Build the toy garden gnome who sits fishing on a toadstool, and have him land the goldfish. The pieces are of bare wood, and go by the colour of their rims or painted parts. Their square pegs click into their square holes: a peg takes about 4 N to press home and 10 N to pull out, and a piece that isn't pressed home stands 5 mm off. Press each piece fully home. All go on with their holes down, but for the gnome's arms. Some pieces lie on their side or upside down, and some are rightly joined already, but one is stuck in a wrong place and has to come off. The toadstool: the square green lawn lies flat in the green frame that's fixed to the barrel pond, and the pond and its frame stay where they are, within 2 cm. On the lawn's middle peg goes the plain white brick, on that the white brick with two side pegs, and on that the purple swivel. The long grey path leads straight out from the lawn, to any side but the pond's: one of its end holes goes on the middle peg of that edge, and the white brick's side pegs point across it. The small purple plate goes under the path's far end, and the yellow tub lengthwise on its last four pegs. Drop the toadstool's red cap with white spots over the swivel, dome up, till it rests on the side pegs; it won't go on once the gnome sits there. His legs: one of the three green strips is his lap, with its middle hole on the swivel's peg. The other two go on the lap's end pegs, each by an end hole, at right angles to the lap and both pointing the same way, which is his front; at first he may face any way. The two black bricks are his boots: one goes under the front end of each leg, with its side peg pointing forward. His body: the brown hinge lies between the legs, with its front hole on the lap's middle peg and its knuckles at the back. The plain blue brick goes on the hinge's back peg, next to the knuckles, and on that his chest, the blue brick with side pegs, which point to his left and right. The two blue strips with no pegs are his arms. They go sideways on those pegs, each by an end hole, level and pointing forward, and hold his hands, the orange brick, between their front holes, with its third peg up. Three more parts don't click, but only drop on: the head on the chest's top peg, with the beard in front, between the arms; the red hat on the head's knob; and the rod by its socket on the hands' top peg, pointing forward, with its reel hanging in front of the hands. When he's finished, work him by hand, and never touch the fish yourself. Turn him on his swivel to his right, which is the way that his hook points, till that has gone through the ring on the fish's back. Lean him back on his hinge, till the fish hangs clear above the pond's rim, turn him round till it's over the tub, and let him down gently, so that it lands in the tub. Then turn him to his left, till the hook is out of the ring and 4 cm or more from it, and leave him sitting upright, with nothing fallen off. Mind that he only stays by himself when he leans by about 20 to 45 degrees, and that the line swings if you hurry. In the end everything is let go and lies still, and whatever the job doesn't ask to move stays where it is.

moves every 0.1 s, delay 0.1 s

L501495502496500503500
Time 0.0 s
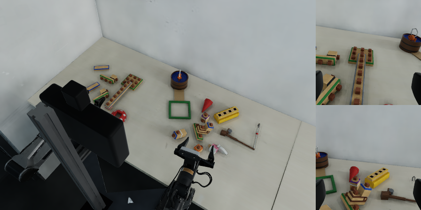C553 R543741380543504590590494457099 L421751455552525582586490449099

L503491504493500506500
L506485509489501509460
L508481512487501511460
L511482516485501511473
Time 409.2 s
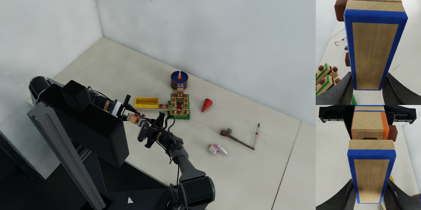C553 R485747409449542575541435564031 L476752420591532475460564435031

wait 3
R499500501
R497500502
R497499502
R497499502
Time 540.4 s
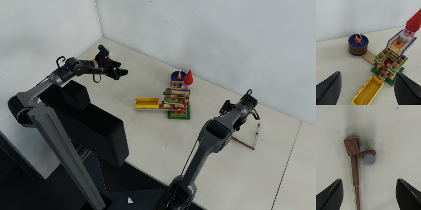C553 R593774423500599514557488582059 L460711460573551546557493418058

R498511499498497500500
R497512500
R496512500
R496511501
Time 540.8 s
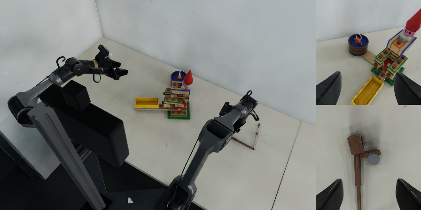C553 R593777422499599512555491583059 L460711460573551546557493418058

R497508502
R498505503
R498503503
R498502503
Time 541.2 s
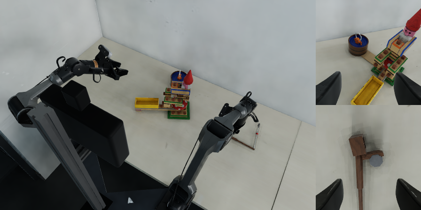C553 R593779421498599512555491583059 L460711460573551546557493418058

R498502503
R498502503
R498502502
R498502502
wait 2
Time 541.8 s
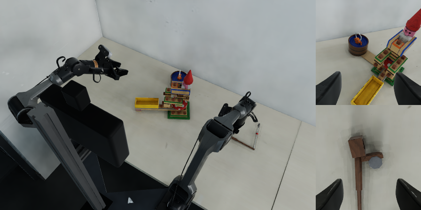C553 R592779422499599512554490584059 L460711460573551546557493418058

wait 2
L515499502499501503500
L530497504498503505500
L540494505498504507500
L530498504498503507500
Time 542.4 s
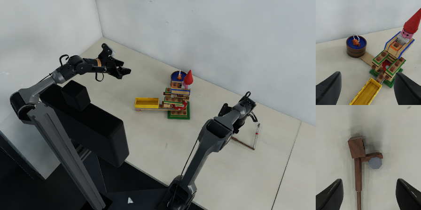C553 R592779422499599512554490584059 L465710461573552544555494417058

L531502502498502507514
L534501501499502507514
L542501501499502507508
L544503500500501507500
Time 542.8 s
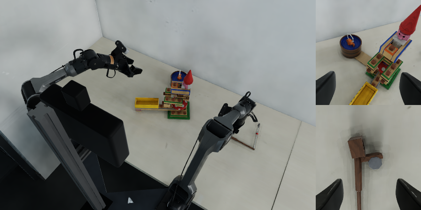C553 R592779422499599512554490584059 L477710462570558541553496415071

L544504498501500506500
L544505497501500506500
L543506496502500505500
L543507494502499505500
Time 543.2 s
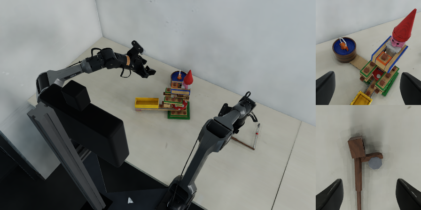C553 R592779422499599512554490584059 L492711462567562541552500415072

L542507493502499504500
L542508491503499504500
L541509489503499503500
L541510488503498503500
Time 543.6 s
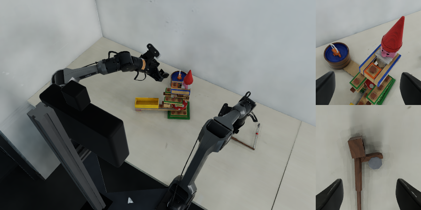C553 R592779422499599512554490584059 L506714459564564543552505415072

L538512490503498502500
L532512492503498501500
L526510494
L521508495
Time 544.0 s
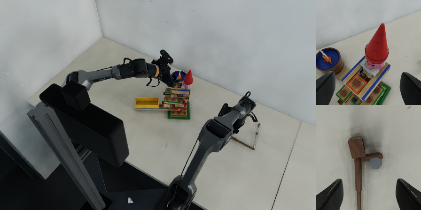C553 R592779422499599512554490584059 L519718456563563545553509415072

L517505495502499500500
L510503497
L508504500
L507504502
